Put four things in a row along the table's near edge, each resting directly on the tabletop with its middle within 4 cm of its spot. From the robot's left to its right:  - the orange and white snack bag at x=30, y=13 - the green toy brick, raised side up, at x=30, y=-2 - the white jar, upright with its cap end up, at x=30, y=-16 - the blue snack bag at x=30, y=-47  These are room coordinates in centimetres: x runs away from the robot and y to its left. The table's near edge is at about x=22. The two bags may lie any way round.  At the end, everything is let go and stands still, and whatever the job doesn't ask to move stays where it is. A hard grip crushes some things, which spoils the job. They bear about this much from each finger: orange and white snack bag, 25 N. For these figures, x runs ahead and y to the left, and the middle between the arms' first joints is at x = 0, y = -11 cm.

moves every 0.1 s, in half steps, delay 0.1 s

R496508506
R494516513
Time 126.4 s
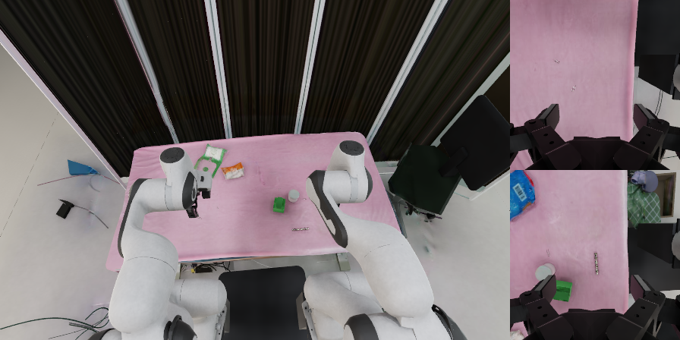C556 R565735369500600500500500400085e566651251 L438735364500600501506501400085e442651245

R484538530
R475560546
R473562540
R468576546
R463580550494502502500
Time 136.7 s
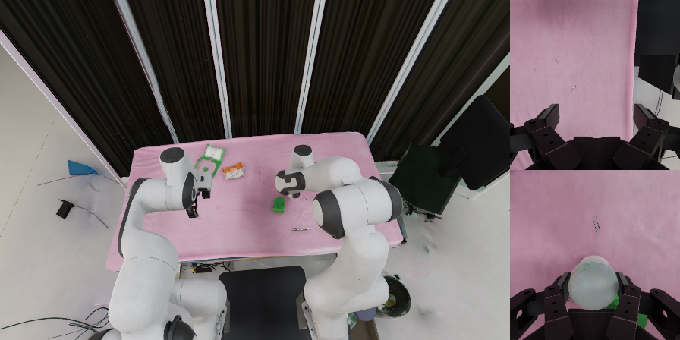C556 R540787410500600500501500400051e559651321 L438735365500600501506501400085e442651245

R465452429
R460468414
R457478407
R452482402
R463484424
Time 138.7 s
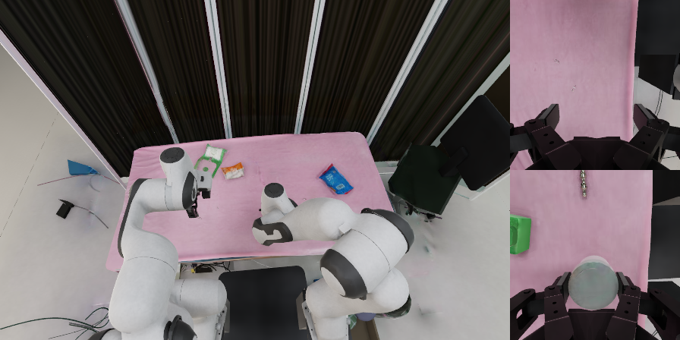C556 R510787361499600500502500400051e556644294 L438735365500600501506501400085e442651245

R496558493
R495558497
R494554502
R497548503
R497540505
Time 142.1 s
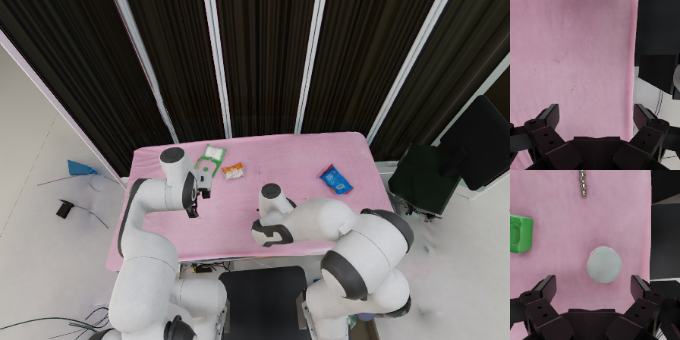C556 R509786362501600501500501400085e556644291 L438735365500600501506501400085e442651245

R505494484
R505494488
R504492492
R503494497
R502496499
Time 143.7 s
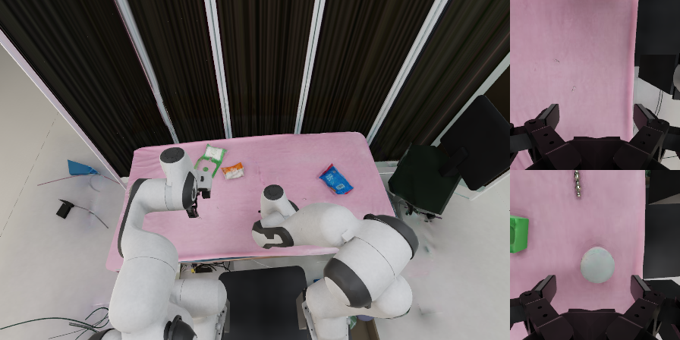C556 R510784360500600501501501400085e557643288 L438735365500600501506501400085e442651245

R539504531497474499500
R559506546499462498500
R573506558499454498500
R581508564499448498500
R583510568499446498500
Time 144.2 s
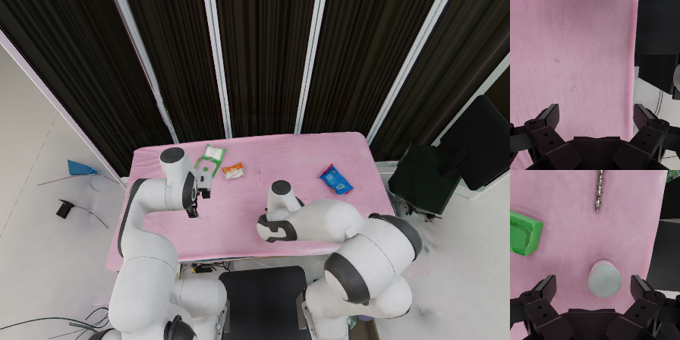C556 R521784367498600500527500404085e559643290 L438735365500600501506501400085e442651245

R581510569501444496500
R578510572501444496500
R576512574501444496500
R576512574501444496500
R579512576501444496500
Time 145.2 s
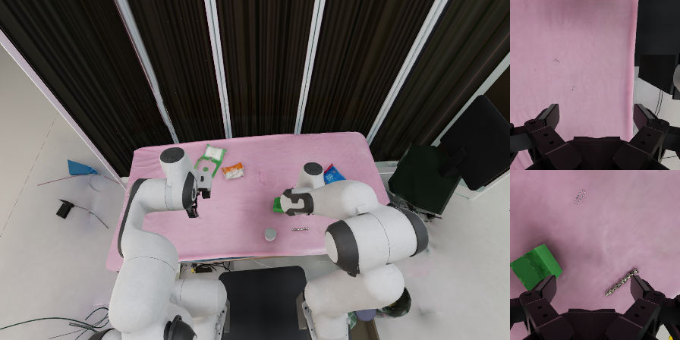C556 R549785388497600501584503445085e563645302 L438735365500600501506501400085e442651245

R585512574500444494500
R586512573498444494485
R586512573498444494485
R586512573498444494486
R586512573498444494500
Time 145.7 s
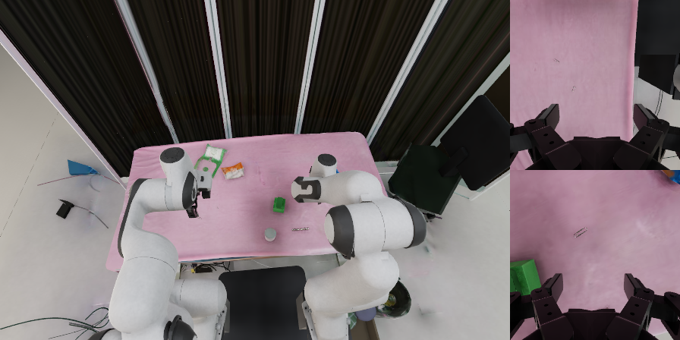C556 R562785398498600501597503475070e565646309 L438735365500600501506501400085e442651245

R585514574498444494500
R584514572498444494500
R585514574498444494500
R586512573498446494500
R586512573497446497500
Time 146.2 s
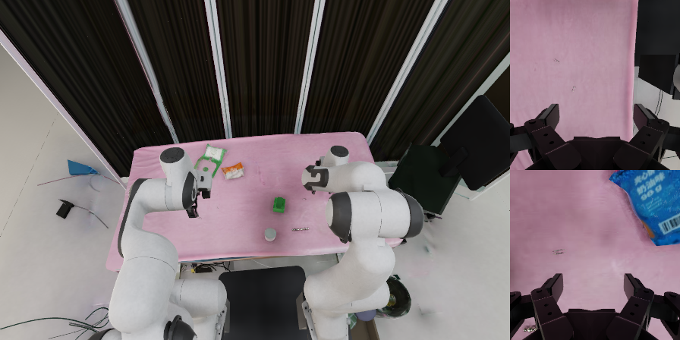C556 R576786408499600501599501510070e567650317 L438735365500600501506501400085e442651245

R586512573497446497500
R586512573497444497500
R585514574499446496500
R583516574499446498500
R575518570499450498500
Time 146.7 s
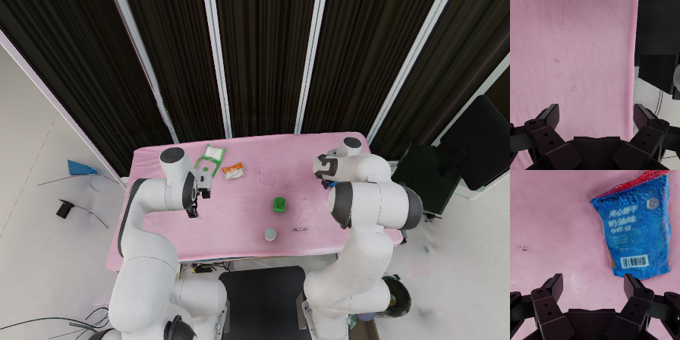C556 R593786419499600501588500547070e572654326 L438735365500600501506501400085e442651245

R559516559497462499500
R548518552497468499500
R539520544497472499500
R536518541497474499500
R534518535499478496500
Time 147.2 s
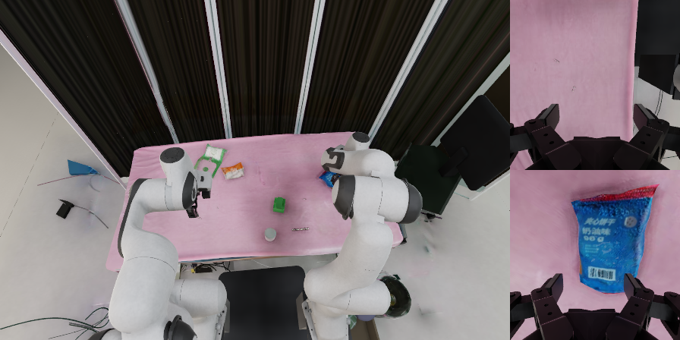C556 R600788426499600501578501563070e575658332 L438735365500600501506501400085e442651245

R531516532499482496500
R528514527499486496500
R522516522499490496500
R521518520499492496500
R521520519499492496500
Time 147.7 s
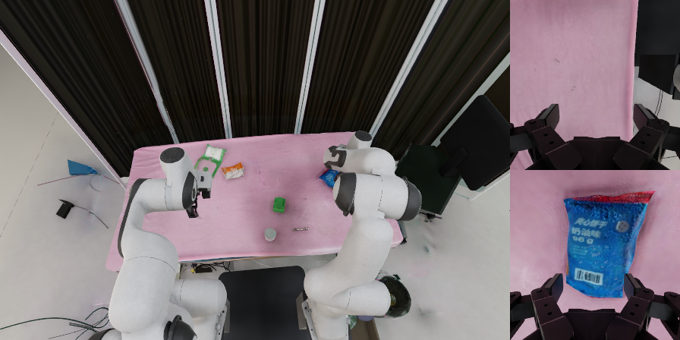C556 R603791428498600501572501569070e577661335 L438735365500600501506501400085e442651245

R521520519499492496500
R518516517499494496500
R518512517
R516508516
R516506516
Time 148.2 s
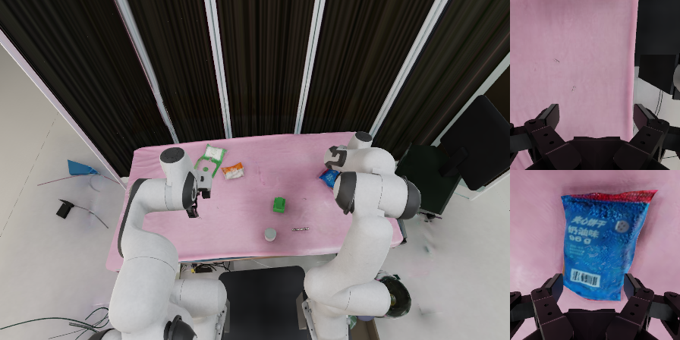C556 R604792429498600500571501570070e578662336 L438735365500600501506501400085e442651245

R513506515
R513506515
R514506510
R511506507
R506504504
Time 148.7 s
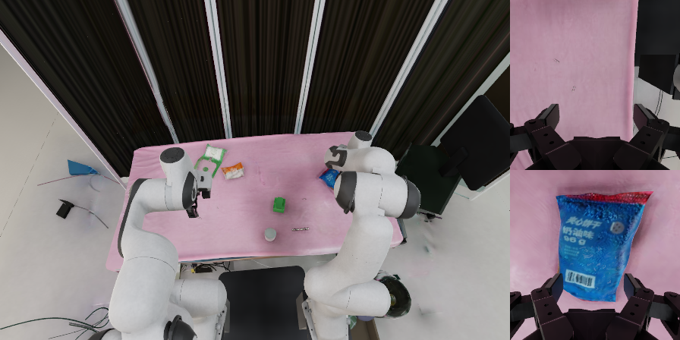C556 R605793430500600500570500572070e578663337 L438735365500600501506501400085e442651245

hold
hold
R497496499
R499496496
R499496496
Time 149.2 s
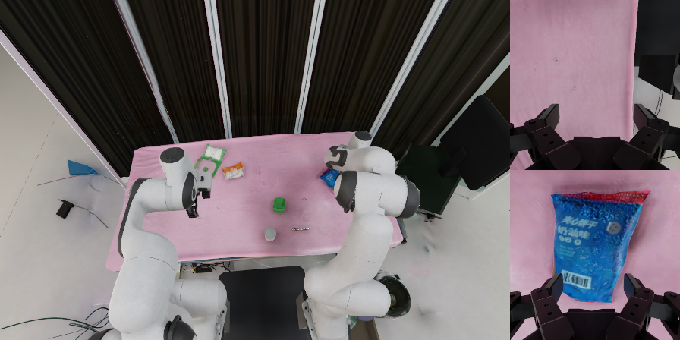C556 R606793431500600500570500572070e579663338 L438735365500600501506501400085e442651245

R499496496
R499496496
R499496496
R499496496
R499496496
R492500502
R486504509
R469506527
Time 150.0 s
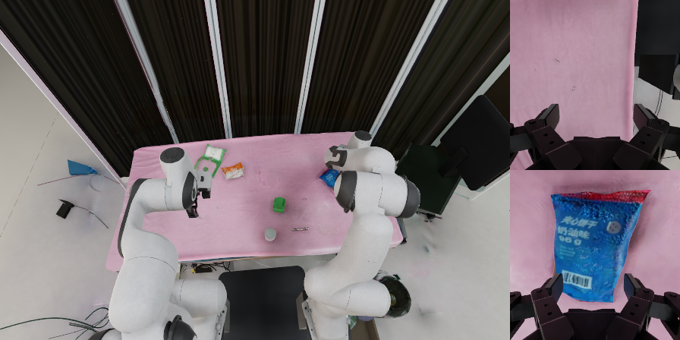C556 R605793431500600500570500571070e578664339 L438735365500600501506501400085e442651245

R454506546
R439508564
R432514576
R445518566
R449522569
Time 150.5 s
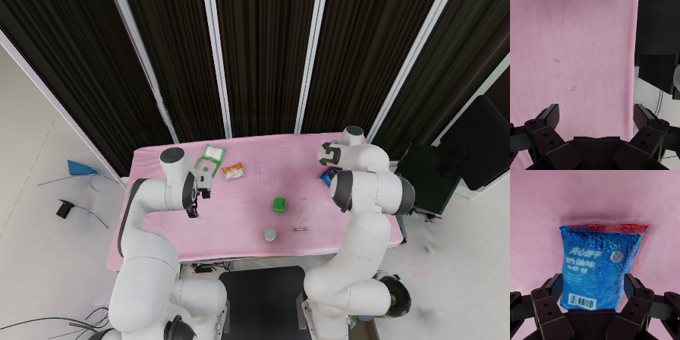C556 R594792440500600500570500571070e576666342 L438735365500600501506501400085e442651245

R449524571
R446522574
R441520578
R442522575
R445524572
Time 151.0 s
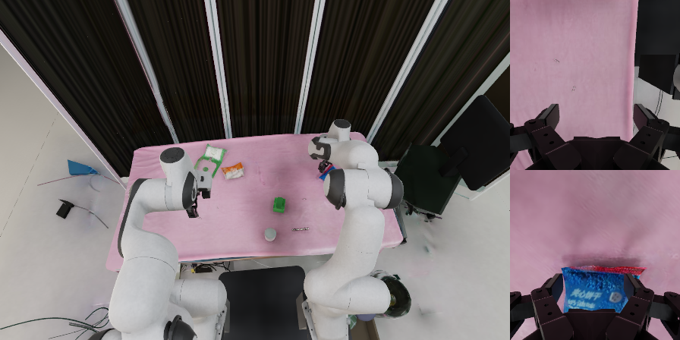C556 R583793451500600500571500571070e573672348 L438735365500600501506501400085e442651245

R465538553
R482550535
R501556516
R511554503
R516548499
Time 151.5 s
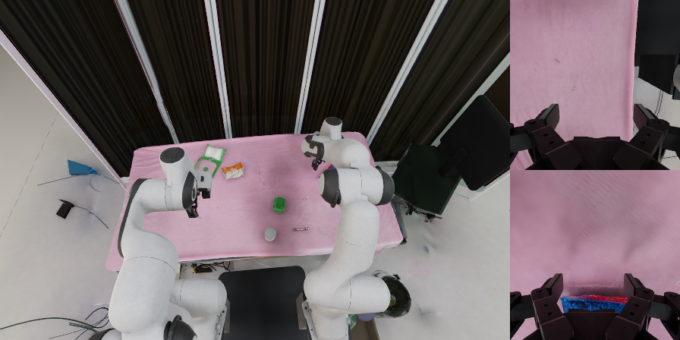C556 R580800454500600498571501571070e572677352 L438735365500600501506501400085e442651245

R521542500
R523534495
R524528490
R524520484
R525514479
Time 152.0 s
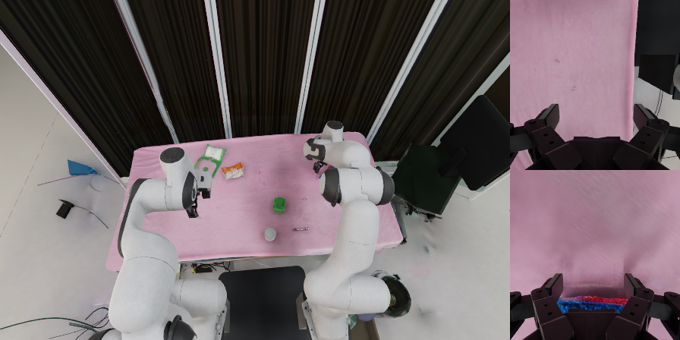C556 R583803453500600498572501570070e573679353 L438735365500600501506501400085e442651245

R527510474504498501500
R531506471504500501500
R537502471504512501500
R544498473502522499500
R550496471503534501500
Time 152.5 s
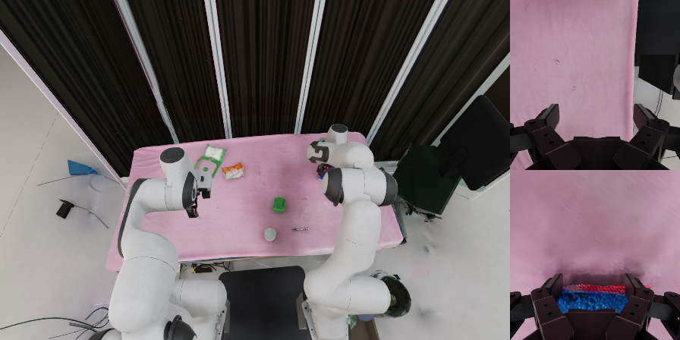C556 R591805450501600498577500564070e576678352 L438735365500600501506501400085e442651245

R552496473503542501500
R554498466503548503500
R557498461505552503500
R558498452505554503500
R557496448506554504500
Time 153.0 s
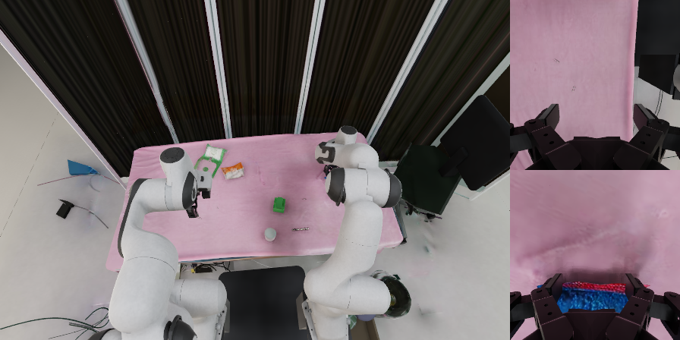C556 R602805446502600498591499541070e578677351 L438735365500600501506501400085e442651245

R554496439506554504500
R553494435506556504500
R546496428506556504500
R543494425506554504500
R535494419505552503500
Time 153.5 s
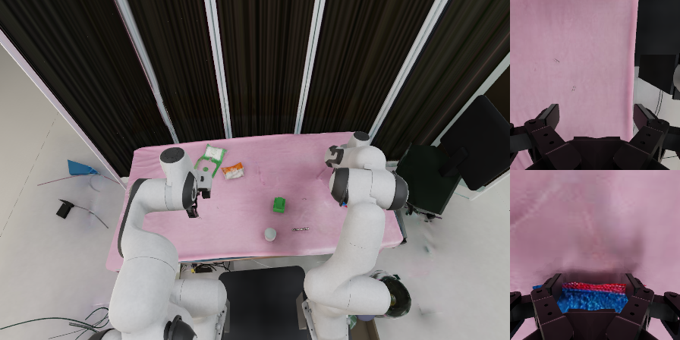C556 R613805437502600498600499509070e580674348 L438735365500600501506501400085e442651245

R530494417505552503500
R523494413505552503500
R517494410505550503500
R512492408505548503500
R508492407507546502500
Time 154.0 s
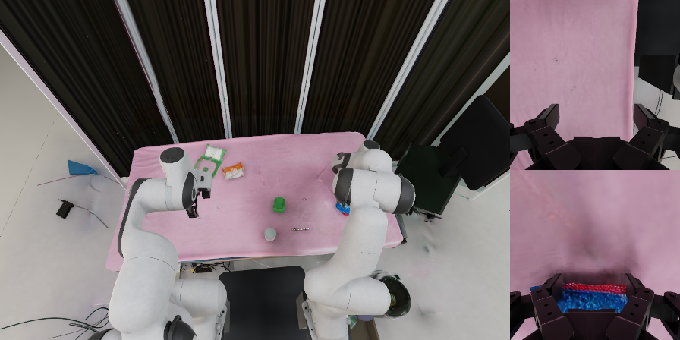C556 R620806421501600497597498475070e580668343 L438735365500600501506501400085e442651245

R501490405507546502500
R495490405507544502500
R488490403507542502500
R482490405507540502500
R474490405506538500500
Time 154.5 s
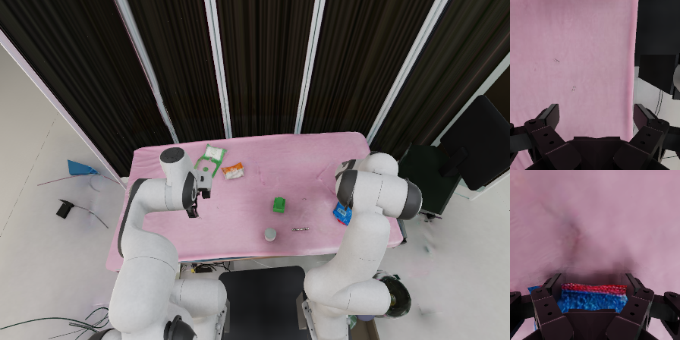C556 R621806408500600497589498454070e580663337 L438735365500600501506501400085e442651245

R470490407506536500500
R464490409506532500500
R459490410506530500500
R455490412506528500500
R451490413506526500500
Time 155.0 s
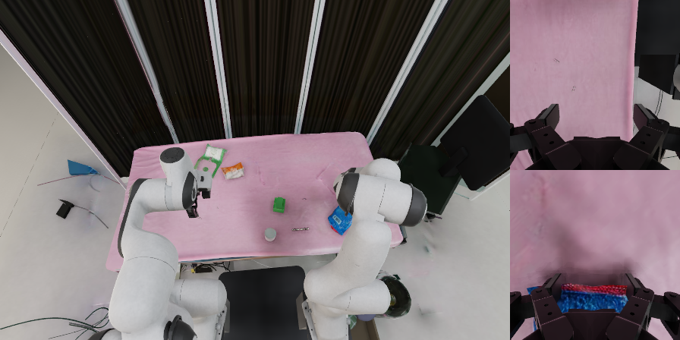C556 R616806392501600497578498437070e577657330 L438735365500600501506501400085e442651245

R450490417506522500500
R450488422507520502500
R453488431507518502500
R457488438506516500500
R465488450506512500500
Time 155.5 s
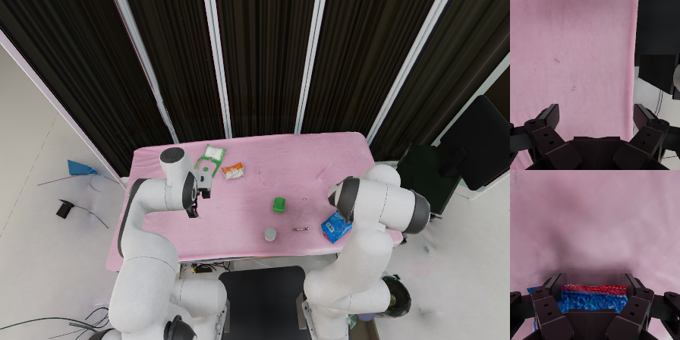C556 R609806381500600498572498430070e575653324 L438735365500600501506501400085e442651245

R472490459506510500500
R483490472504508501500
R491490480504506501500
R501484491506504498500
R508478498506504498500
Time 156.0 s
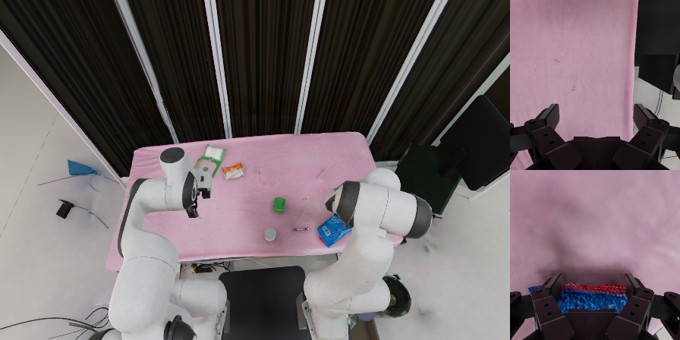C556 R606806377500600498570499428070e574651320 L438735365500600501506501400085e442651245

R509452501504504499500
R510430505
R502398499504502501515
R494376496505502503515
R471368474505502503514
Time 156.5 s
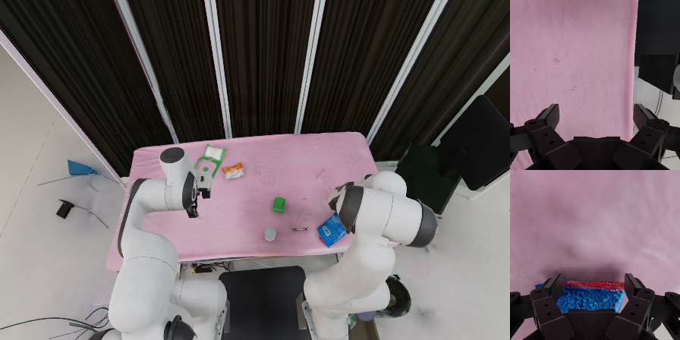C556 R608796379502600497569497428083e573648310 L438735365500600501506501400085e442651245

R447368452506502504500
R432386440508502504500
R426404431508500504500
R437434440508500504500
R451454451506500504500
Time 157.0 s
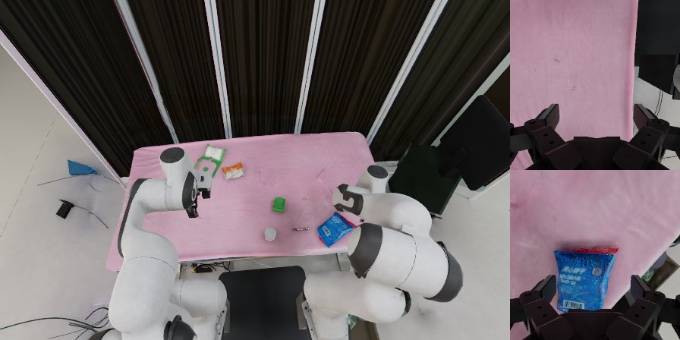C556 R599774371501600498569498427085e573644283 L438735365500600501506501400085e442651245

R471478467
R484492478
R491502486
R494506487
R494506489
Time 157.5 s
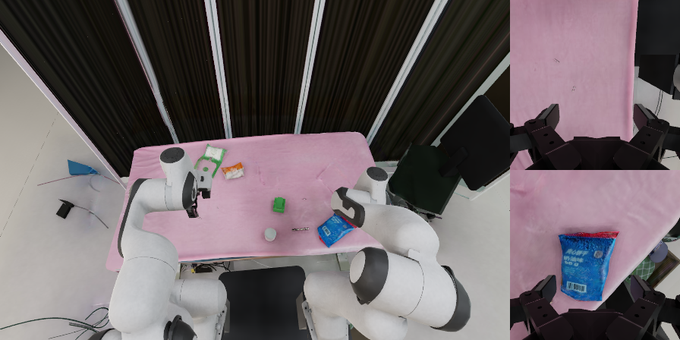C556 R597772369500600499568499427085e572644274 L438735365500600501506501400085e442651245

R494504489
R495504491
R494500496
R496498499
R498496501
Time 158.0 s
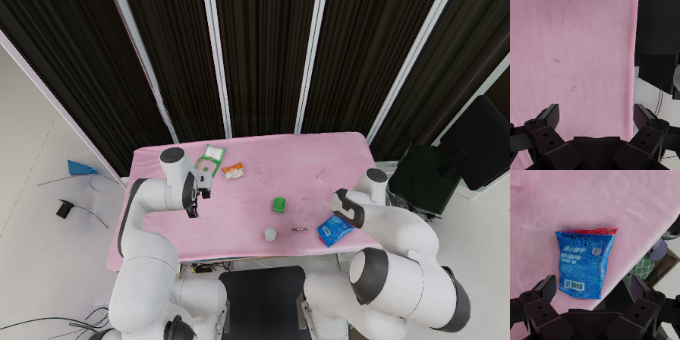C556 R596773368500600499568499427085e572644274 L438735365500600501506501400085e442651245

R499496503
hold
hold
hold
hold
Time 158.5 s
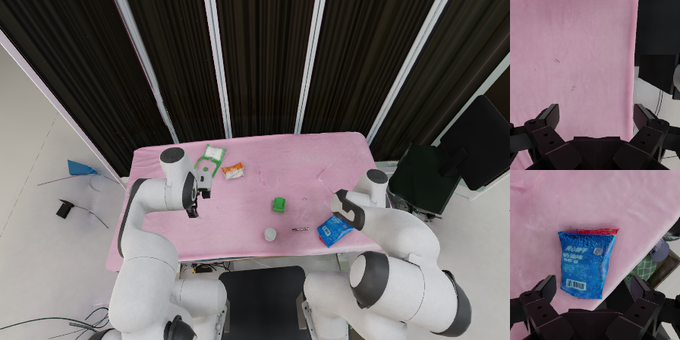C556 R596772368500600500568500427085e572644272 L438735365500600501507501400085e442651247

hold
L502506508500494500500
L505512517500488500500
L513526540500474500500
L520542563500462500500
L528556581497454499500
L532564593497450497500
L523550577495462497500
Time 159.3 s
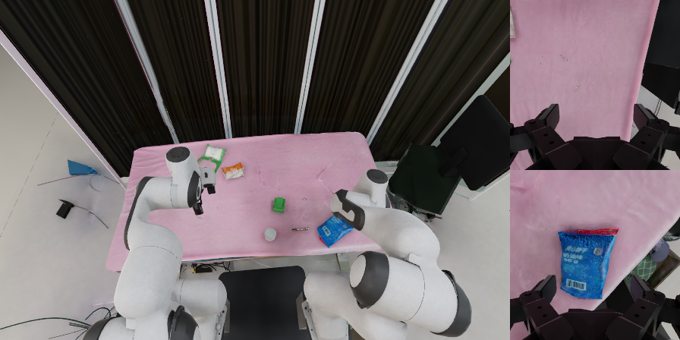C556 R596772368500600500568500427085e572644272 L441741373499600502529502404085e443648255

L522546581495460497500
L523544585496456495500
L521532571499464496500
L524538576499462496500
L528544581499458496500
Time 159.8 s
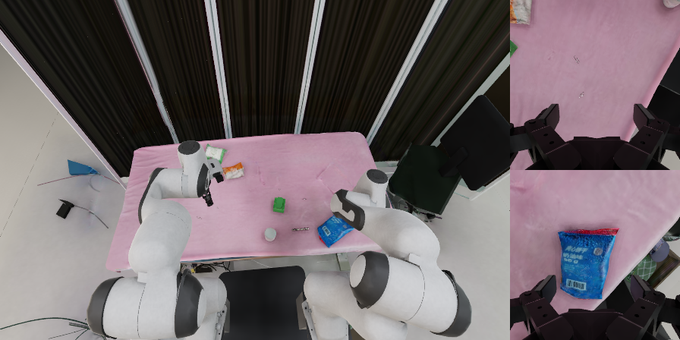C556 R596772368500600500568500427085e572644272 L443748382498600500548501412085e444644270

L524536568501466496500
L526542576501462496500
L526546582501458496500
L520536569499466496500
L523542577499462496500
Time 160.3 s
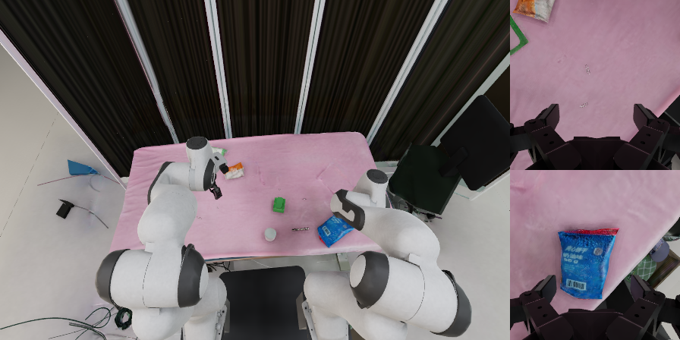C556 R596772368500600500568500427085e572644272 L448755393499600500569501427085e444643284

L522548583499458496500
L517538572499466498500
L519546578500464500485
L519550584500460500485
L512540572501468502487
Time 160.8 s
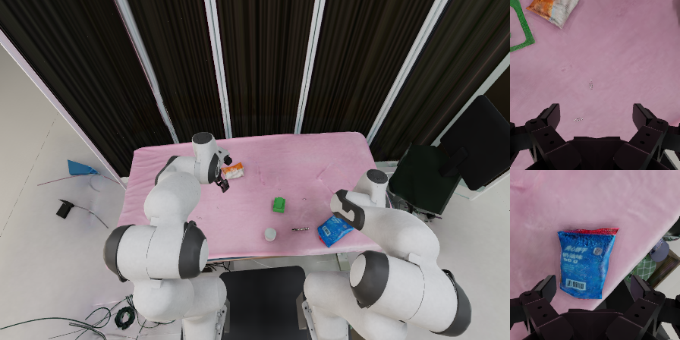C556 R596772368500600500569500427085e572644273 L452762404501600500584499446070e443645298

L516544577501466502500
L517548585501460502500
L514538571501468502500
L519546578501466502500
L523552585501460502500
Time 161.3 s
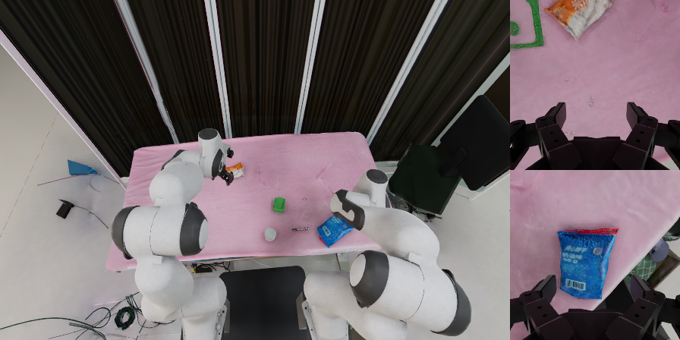C556 R596772368500600500569500427085e572644273 L454768414501600499594499466070e441649310

L519542572501468502500
L523548579501466502500
L523552585501462502500
L515542573501468504500
L517548581501466504500
